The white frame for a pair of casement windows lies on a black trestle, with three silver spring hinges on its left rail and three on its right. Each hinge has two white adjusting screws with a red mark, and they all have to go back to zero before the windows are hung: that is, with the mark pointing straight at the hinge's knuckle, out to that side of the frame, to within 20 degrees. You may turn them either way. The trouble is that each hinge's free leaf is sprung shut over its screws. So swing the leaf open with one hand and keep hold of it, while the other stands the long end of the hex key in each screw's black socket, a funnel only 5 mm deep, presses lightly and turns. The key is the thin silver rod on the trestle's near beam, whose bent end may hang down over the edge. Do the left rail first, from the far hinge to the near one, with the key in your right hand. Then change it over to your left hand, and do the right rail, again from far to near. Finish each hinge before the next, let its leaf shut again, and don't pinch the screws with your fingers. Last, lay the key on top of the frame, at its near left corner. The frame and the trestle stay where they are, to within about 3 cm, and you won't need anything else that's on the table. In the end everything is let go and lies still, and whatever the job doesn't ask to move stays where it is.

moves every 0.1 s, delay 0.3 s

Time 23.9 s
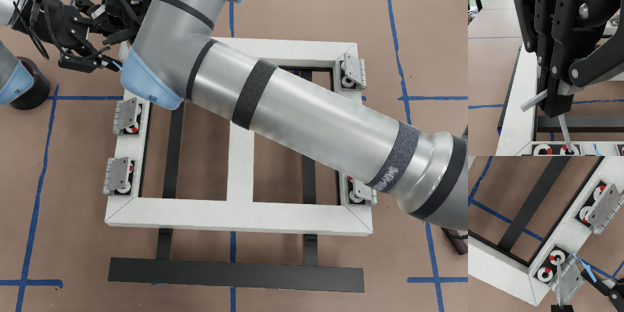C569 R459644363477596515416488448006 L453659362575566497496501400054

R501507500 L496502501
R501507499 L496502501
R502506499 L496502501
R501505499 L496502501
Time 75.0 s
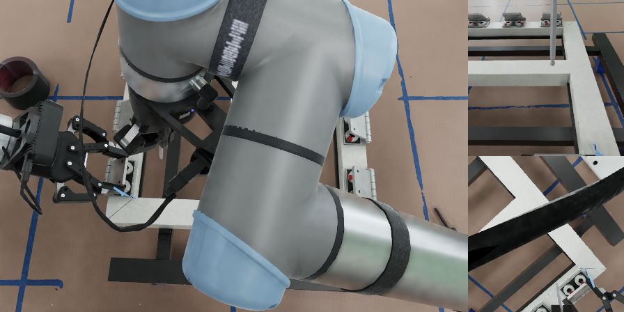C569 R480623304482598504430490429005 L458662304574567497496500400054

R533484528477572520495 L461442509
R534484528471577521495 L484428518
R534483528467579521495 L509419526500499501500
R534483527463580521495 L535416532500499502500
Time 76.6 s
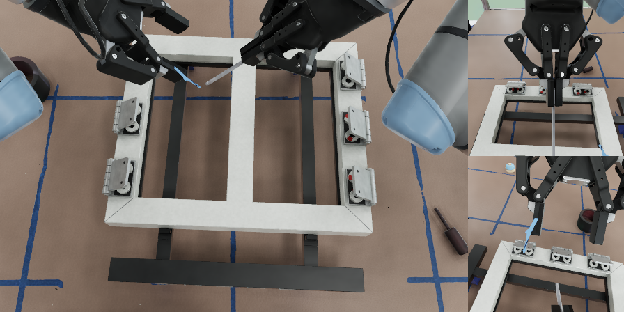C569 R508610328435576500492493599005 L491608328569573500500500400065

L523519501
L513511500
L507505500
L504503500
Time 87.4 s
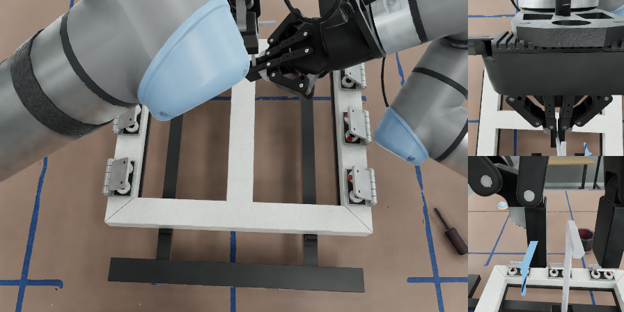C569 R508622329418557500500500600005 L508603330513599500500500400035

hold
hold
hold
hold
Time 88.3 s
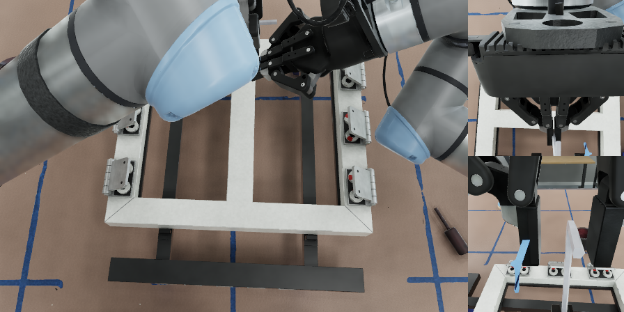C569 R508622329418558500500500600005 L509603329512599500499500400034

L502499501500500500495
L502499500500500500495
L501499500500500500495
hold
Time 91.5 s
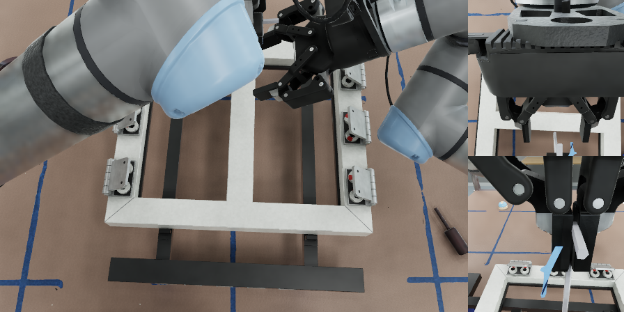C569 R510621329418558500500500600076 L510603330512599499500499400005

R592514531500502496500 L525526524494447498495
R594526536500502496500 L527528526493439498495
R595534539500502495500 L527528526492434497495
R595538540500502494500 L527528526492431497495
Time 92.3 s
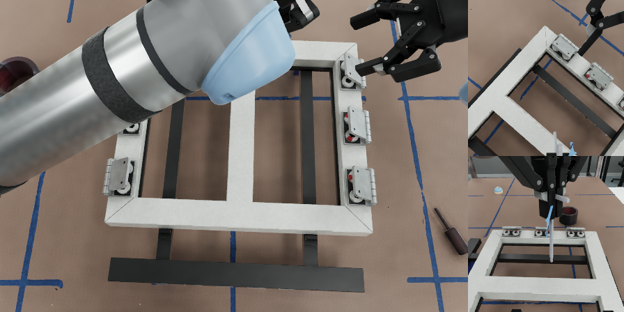C569 R549624341421562501502500600076 L519614339514599501567491427005

R552556534500501496500 L528529527490429496495
R519560526500501497500 L528530527490430495495
R493552517 L529531528490435495495
R478545510 L530531529491440495495
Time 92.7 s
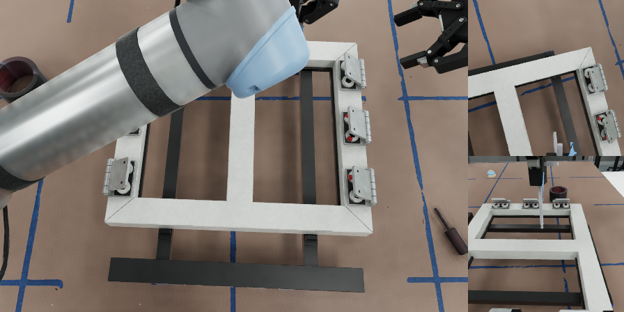C569 R570635351424565503503500600076 L525620345516599503596485478005

R479530505 L528529527493457496495
R485518502 L526527525496472498495
R491510501 L519519518497484499495
R495504500 L513513512499492499495
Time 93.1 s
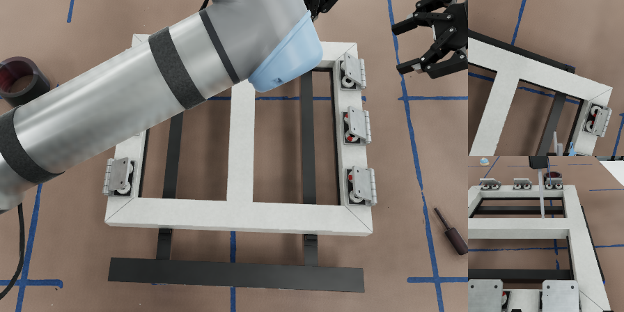C569 R572648357426567503504500600076 L532628352518598504593482533005

R497502500 L508507506499497500495
R498501500 L504503503
L502501501
hold
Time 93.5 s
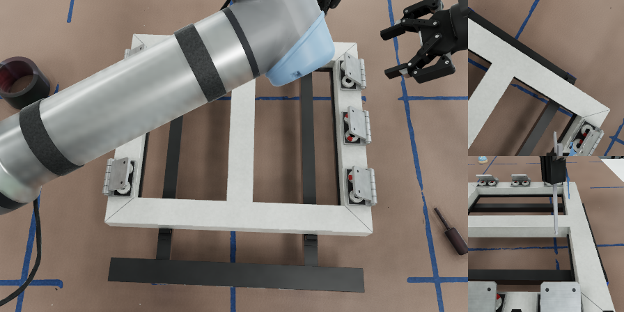C569 R570652357426567503504500600076 L537633357518598505585482550005

hold
hold
hold
hold
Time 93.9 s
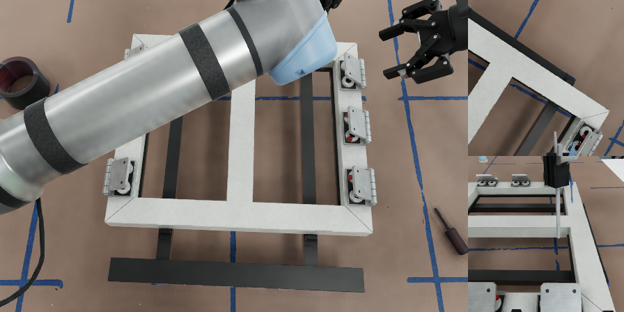C569 R569652357426567503504500600076 L537634358518598505584482550005

hold
R495503501 L500499500500499500495
R490507501 L500499500500498499495
R482514502 L500499500500497499495
R476520502 L501499500500496499495
R471524502 L500501501500495500495
R468526502 L499502501499495500495
R471524502 L499502501499495500495
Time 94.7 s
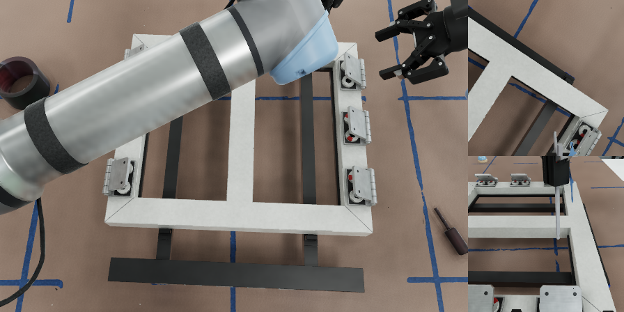C569 R567653357426567503504500600076 L538633358519598505584481551005

R475521502 L500502500499496500495
R483514501 L500502500
R489509501 L500502500
R494505500 L500502500
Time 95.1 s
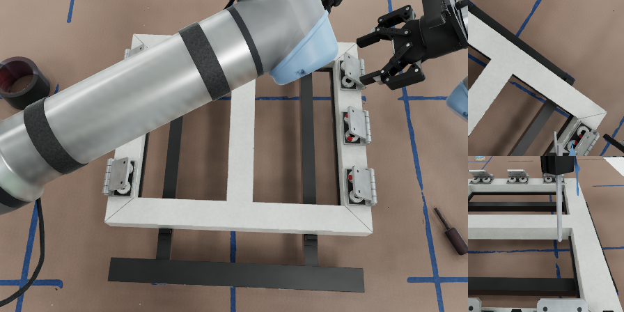C569 R561658358426567503504500600076 L538633358519598505582481554005

R497503500
hold
hold
hold
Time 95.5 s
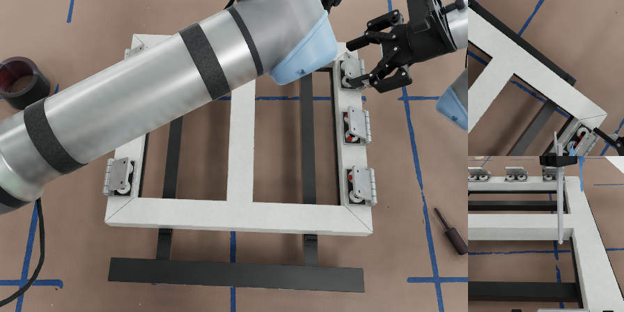C569 R557662358426567503504500600076 L538633358519598505581482556005

hold
hold
R500500500500500500460
R500500500500500499460
R500500500500500499460
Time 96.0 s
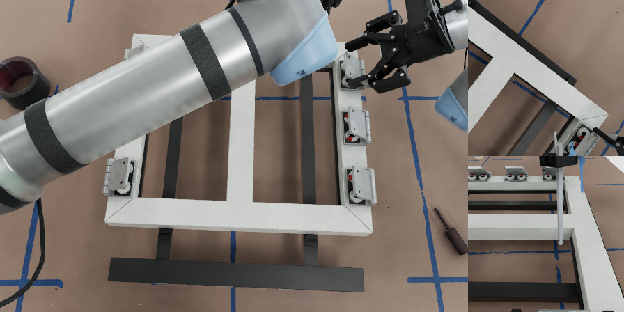C569 R557662358426567503504500600076 L538634358519598505580482556005

hold
R504496500499500500460
R507494499499500500460
R514490499499500500460 L506502502
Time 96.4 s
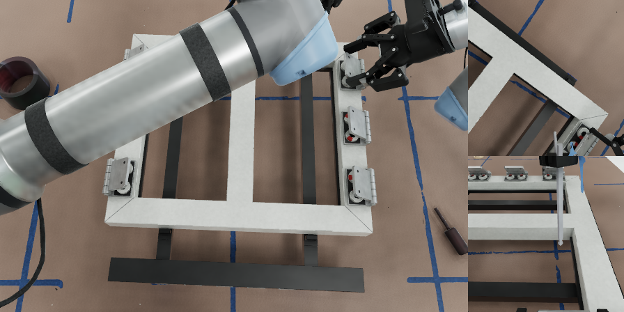C569 R556662358426567503504500600061 L538634358519598505581482556005

R520488499500500500460 L512504504
R525489499 L523508506
R528491500 L531511508
R527495500 L538513509
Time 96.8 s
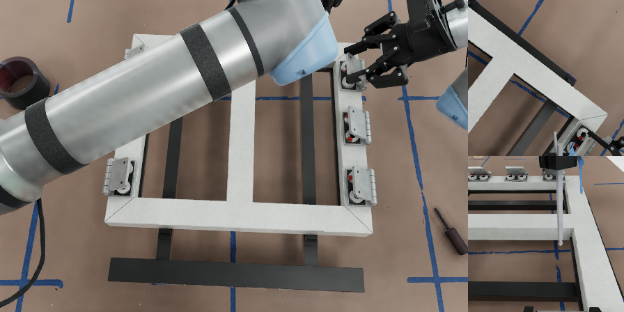C569 R557661358426567503504500600055 L538634358519598505581482556005

R524499500 L541515509
R518500500 L540520508
R513501500 L538524507
R509502500 L530525505
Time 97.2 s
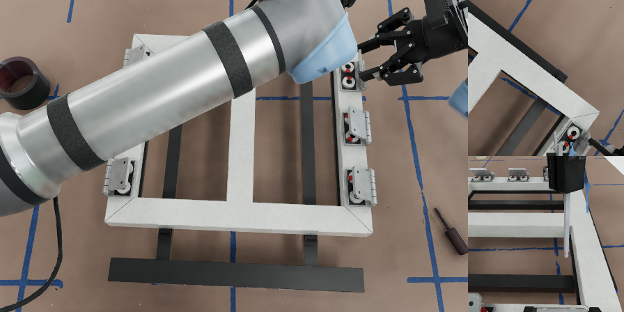C569 R563659358426567503504500600055 L545636360519598505581482556005

R506502501 L523525503
R505502501 L515518501
R504502501 L508512500
R504502501 L504507500
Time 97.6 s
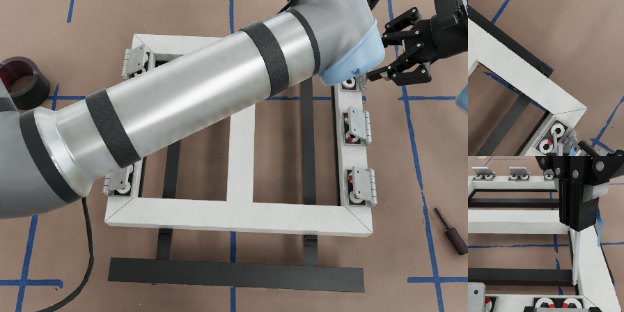C569 R566658357426567503504499600055 L554641361519598505581482556005

R504502501 L502504500
R503502501 L501502500
R503502501
R503502500
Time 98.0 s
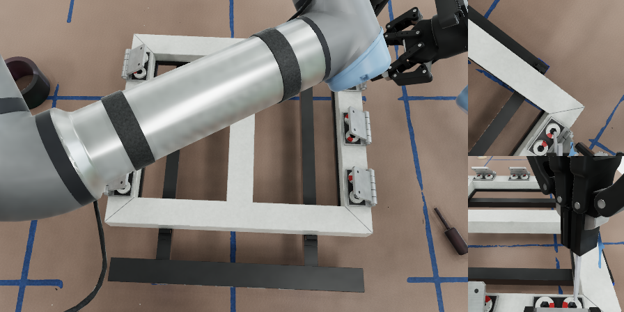C569 R566658357426567503504499600054 L557644361519598505581482556005

R503502500
R503502500
R503502500 L500500500502512501495
R503502501 L500501500505524502495
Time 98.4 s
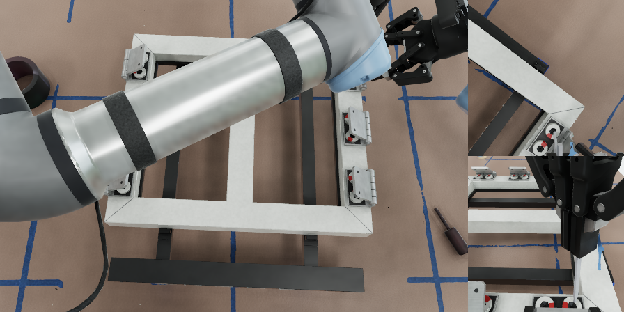C569 R566658357426567503504499600054 L557645361519598505581482556005

R503502501 L500502500505523502495
R503502501 L499504499504519501495
R503502501 L499505498502511501495
R503502501 L499506498501506500495
R503502501 L498507498
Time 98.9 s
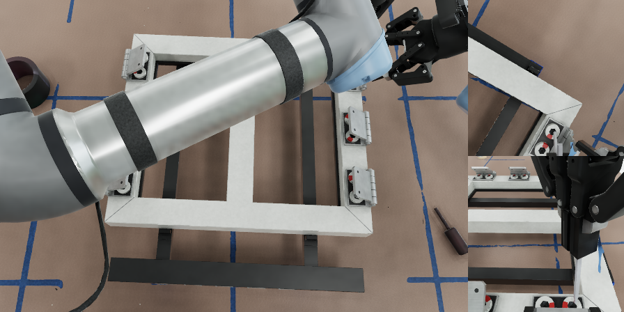C569 R566658357426567503504499600054 L557645362519598505587481545005

R503502501 L498508498
R503502501 L498508499
R503502501 L499508499
R503502501 L499508500
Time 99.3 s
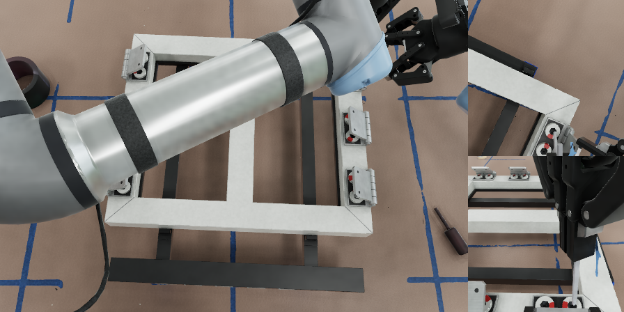C569 R566658357426567503504499600054 L558646361519598505590481538005

R503502500 L498510500
R503502500 L499510501
R503502500 L499509501
R503502500 L499507501
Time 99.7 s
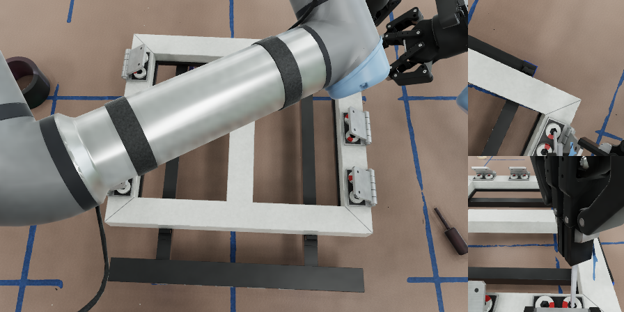C569 R566658357426567503504499600054 L558647361519598505591480537005

R503502501 L499505500
R503502501 L498505499
R503502501 L498505499
R503502500 L497504499
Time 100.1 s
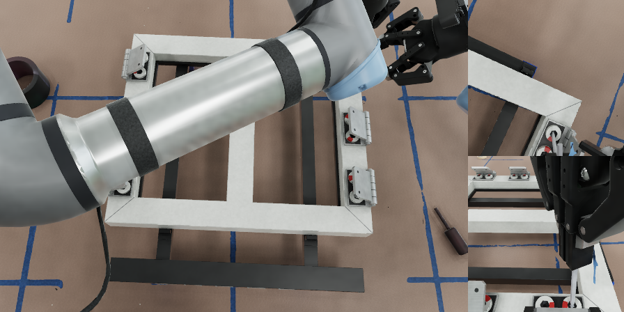C569 R566658357426567503504499600054 L558648361519598505591480537005

R503502500 L497504499
R502502500 L497504498
R502502500 L497504498
R502502500 L497504498
R502502500 L497503499
R502502500 L497503499
R502502500 L497503499
R502502500 L496504499
R502502500 L496504499
R502502500 L495504499
R502502500 L495504499
R502502500 L496504499
R502502500 L496504499498492500495
R502502500 L496504499496484500495
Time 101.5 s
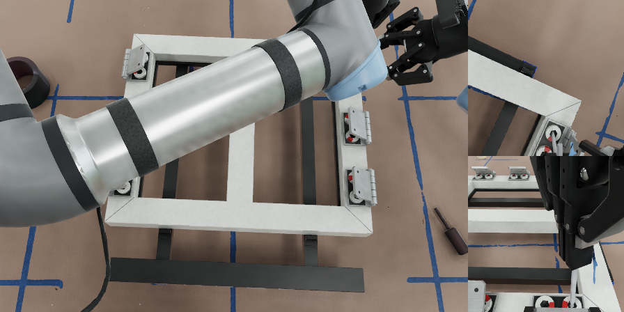C569 R566658358426567503504499600054 L558648361519598506591480537005

R502502500 L496504499492462499495
R502502500 L496504499488443498495
R502502500 L497504499485428497495
R502502500 L497503500484418496495
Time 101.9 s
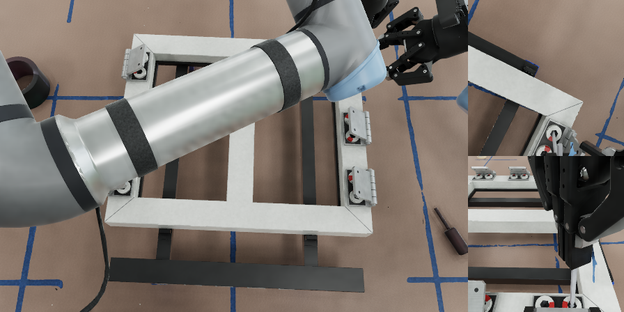C569 R566658358426567503504499600054 L558648361519598506588480543005

R502502500 L496503500483413496495
R502502500 L496503500482410496495
R502502500 L496503500482407496495
R502502500 L496503501482405495495
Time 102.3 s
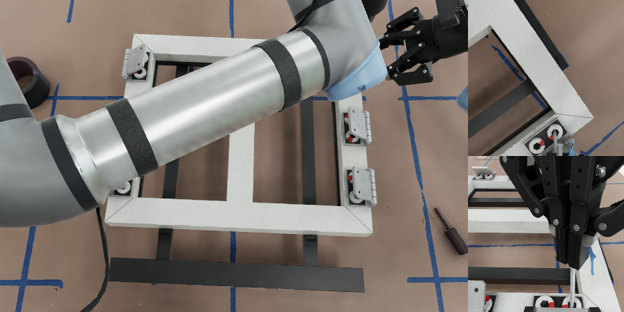C569 R566658358426567503504499600054 L558648361519598505553485583005

R502502500 L496503501486425496495
R502502500 L496503501489445497495
R502502500 L496503501493465498495
R502502500 L496503501496481499495
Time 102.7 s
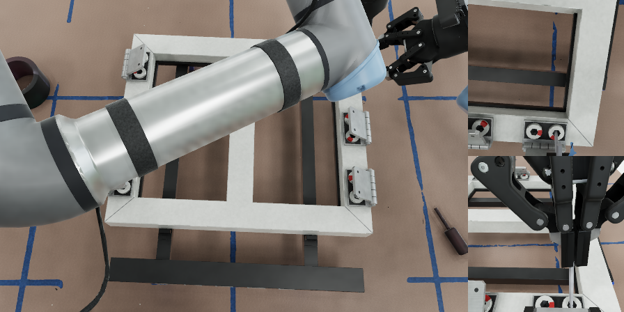C569 R566658358426567503504499600054 L558648361519598505487497599005

R502502500 L496503501498491500495
R502502500 L496503501499495500495
R502502500 L496503501
R502502500 L496503501
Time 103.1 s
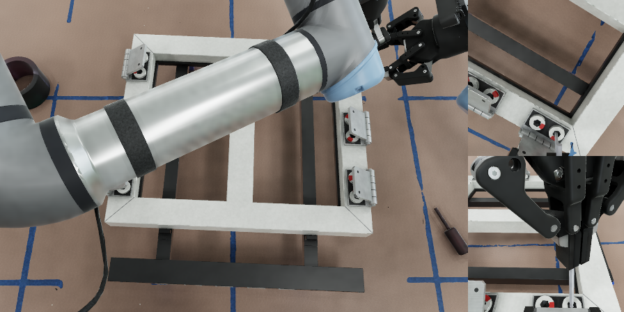C569 R566658358426567503504499600054 L558648361519598506452504588005

R502502500 L496503501
R502502500 L496503501
R502502500 L496503501
R502502500 L496503501
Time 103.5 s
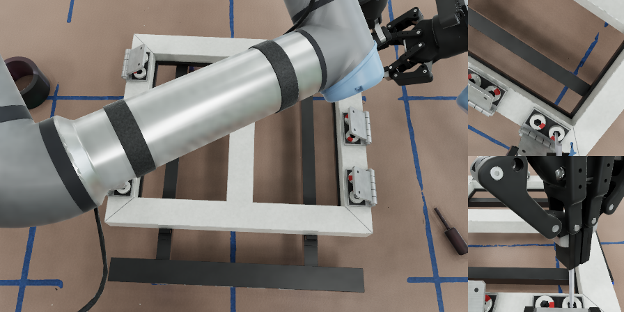C569 R566658358426567503504499600054 L558648361519598506450505586005

R502502500 L495497500
R502502500 L494491500
R502502500 L495490496498494501495
R502502500 L496490492497488501495
R502502500 L496493486495478501495
R502502500 L496497480494469500495
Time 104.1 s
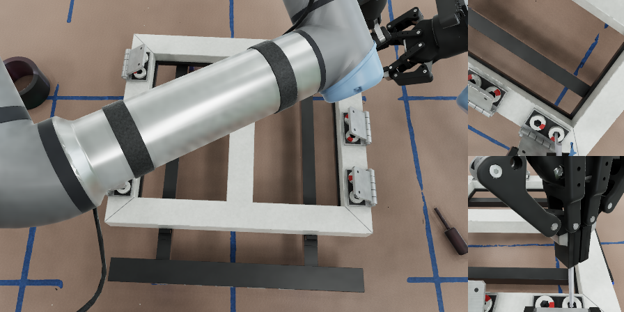C569 R566658358426567503504499600054 L557648360519598506449505586005

R502502500 L497501478494469500495
R502502500 L498504478494471499495
R502502500 L498504485496480499495
R502502500 L498503490497487499495
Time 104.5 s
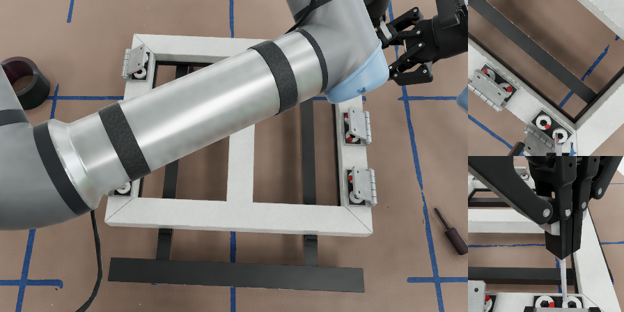C569 R566658358426567503504499600054 L557646357518598505437508577005

R502502500 L498503494499493500495
R502502500 L498502497499497500495
R502502500 L498502499
R502502500 L498502499
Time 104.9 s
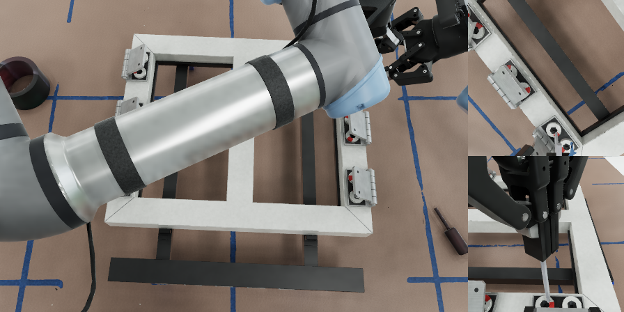C569 R566658358426567503504499600054 L557646353518598505423511563005

R502502500 L498501500
R502502500
R502502500
R502502500
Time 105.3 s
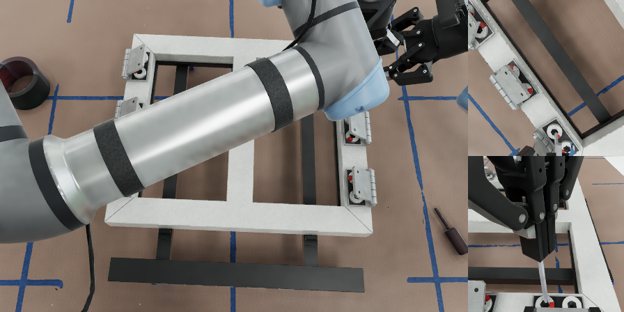C569 R566658358426567503504499600054 L557646353518598505422511562005

R502502500
R502502500
R502502500 L501500501500497500495
R502502500 L502500501499494500495
R502502500 L503501501499491500495
R502502500 L503503501499492500495
R502502500 L504503501500494500495
R502502500 L504504500500497500495
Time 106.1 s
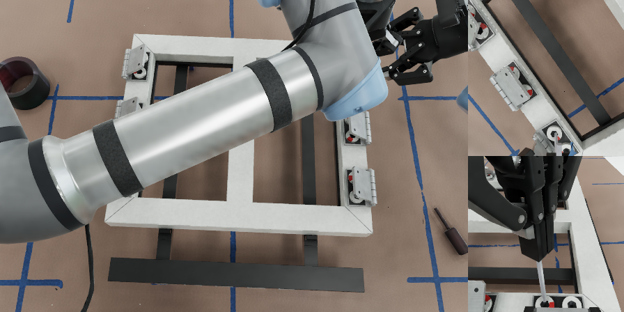C569 R566658358426567503504499600054 L556647353518598504421512560005

R502502500 L504505499
R502502500 L503505498
R502502500 L502505498
R502502500 L501505498
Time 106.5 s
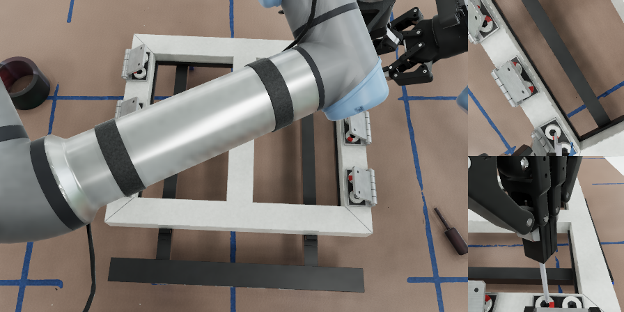C569 R566658358426567503504499600054 L557647353517598505418512556005

R502502500 L500505498501508500495
R502502500 L500505498502515501495
R502502500 L500505498506536502495
R502502500 L499505498509553503495
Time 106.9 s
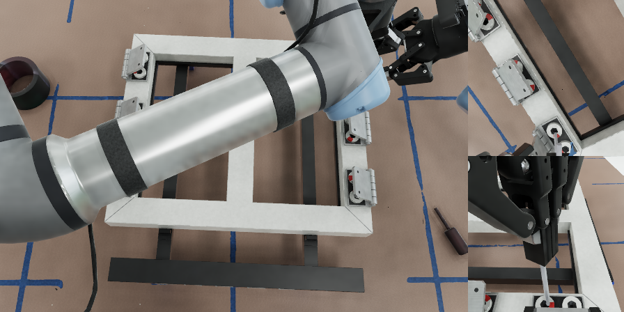C569 R566658358426567503504499600054 L557647353518598505418512556005

R502502500 L499504498512568504495
R502502500 L499504498514577504495
R502502500 L499504498514581505495
R502502500 L499503498515583505495
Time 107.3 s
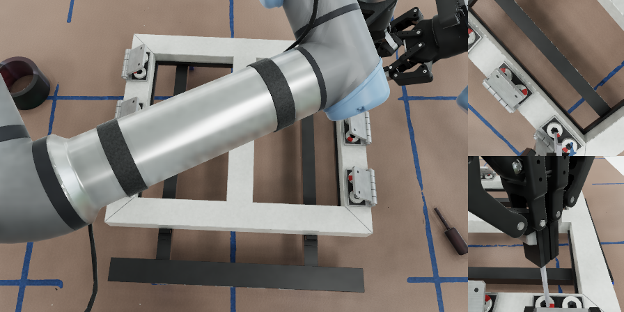C569 R566658358426567503504499600054 L558647353518598505429509570005

R502502500 L499503498515584505495
R502502500 L499503498515585505495
R502502500 L500503498511565504495
R502502500 L500502498508545503495
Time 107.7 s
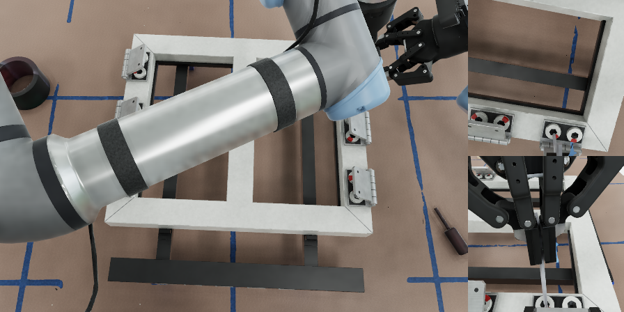C569 R566658358426567503504499600054 L557647353518598505495496600005

R502502500 L501502498504526502495
R502502500 L501502498502513501495
R502502500 L501501498501506500495
R502502500 L502501498
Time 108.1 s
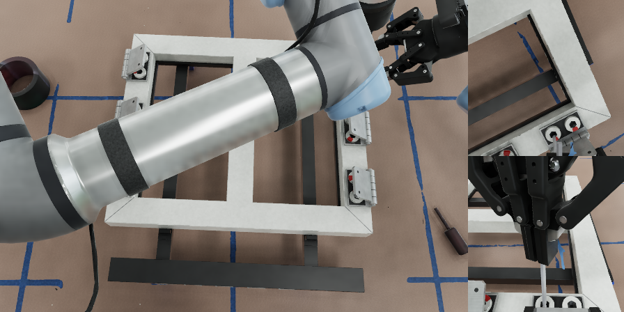C569 R566658358426567503504499600054 L557648353518598505549487586005

R502502500 L502501497
R502502500 L502501498
R502502500 L502501498
R502502500 L501501498
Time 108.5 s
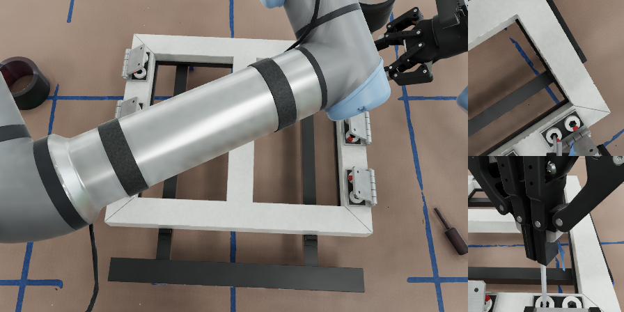C569 R566658358426567503504499600054 L557648353517598505556486582005

R502502500
R502502500
R502502500
R502502500
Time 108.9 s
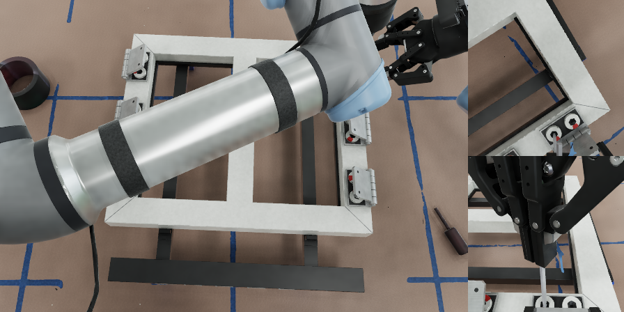C569 R566658358426567503504499600054 L557648353518598505557486581005

R502502500
R502502500 L498496500
R502502500 L497491500
R502502500 L493485500498489500495
R502502500 L489481501496478499495
R500502500 L481476502493460498495
R497502500 L474471503490446497495
R490503500 L468472499489436497495
R483504501 L463473496487430497495
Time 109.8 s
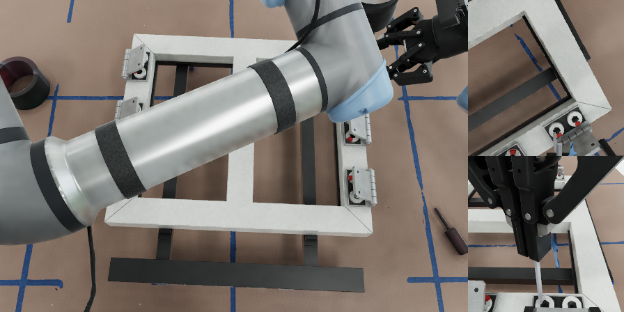C569 R566658358426567503504499600054 L557646352518598504551487585005

R478507501 L460477492487427497495
R476509501 L458481489487425496495
R479510501 L462485489488434497495
R482510501 L467488491490444497495
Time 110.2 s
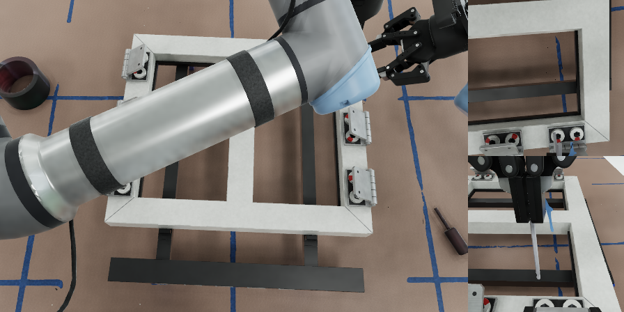C569 R564659358426567503504499600055 L550639351518598504504495600005

R488508501 L477491494493461498495
R492505500 L485494498496476499495
R495503500 L491496500498487500495
R497501500 L494497502499493500495
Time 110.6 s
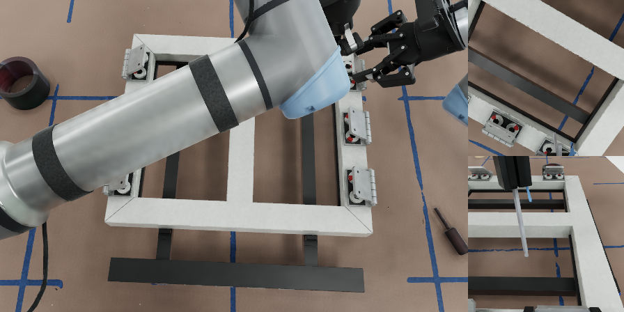C569 R559661358426567503504500600055 L541636348518598504450505587005

L496498503500497500495
L497498503
L498498503
L499499502
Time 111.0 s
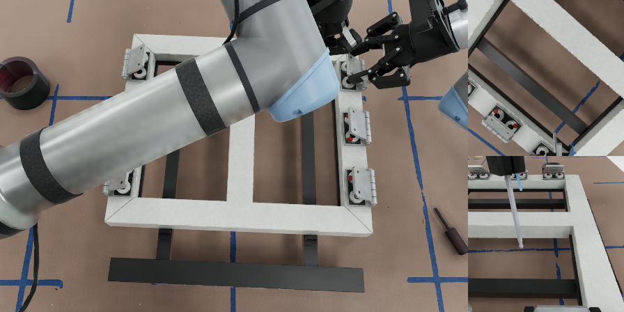C569 R558662358426567503504500600054 L539635347518598504438508578005

hold
hold
hold
hold
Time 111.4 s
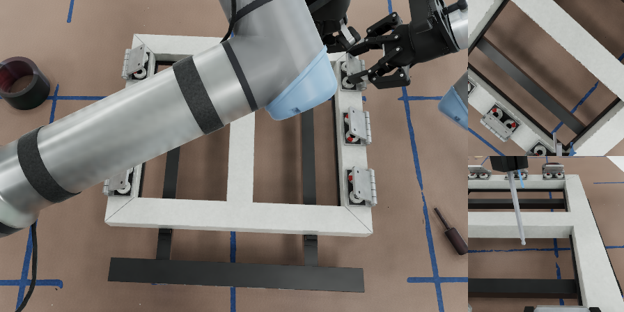C569 R558662358426567503504500600054 L538635347518598505437508577005

hold
R499500500499500501522 L500500496500499500495
R499500500499500501522 L500500493499498500495
R509491500499500501522 L500500487499496500495
R520481499499500500522 L500501481498495500495
R526475494500500500522 L500502476498494499495
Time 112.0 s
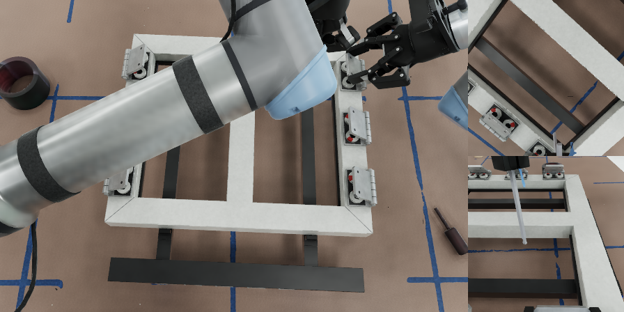C569 R558662358426567503504500600054 L538634348518598505437508577005

R530473489500500500507 L500501473498493499495
R523478464 L500501471498492499495
R516484441 L500501470498492499495
R507491423 L499501470498492500495
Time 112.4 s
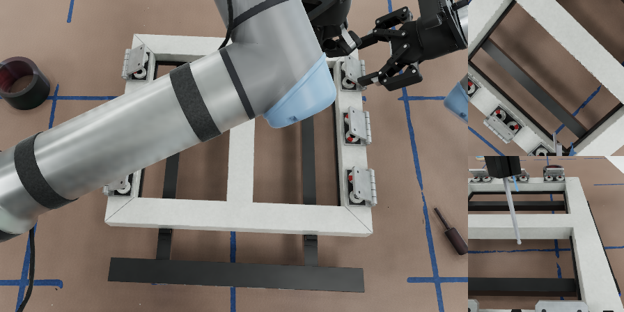C569 R560659357426567502504501600076 L538634345518598505435508575005

R500497411 L499501469498492500495
R494502426 L499501471498492500495
R489507445 L500501472498492500495
R482514466 L500501476498493500495
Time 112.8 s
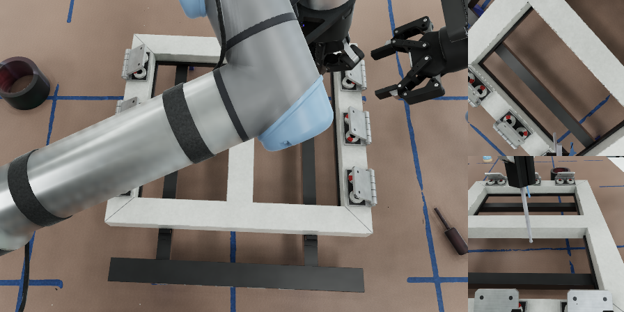C569 R565654345426567502504501600076 L538634338518598505430510570005

R476521482 L500501480499495500495
R474523491 L500501486499497500495
R475523497 L500501490
R481517499 L500501494
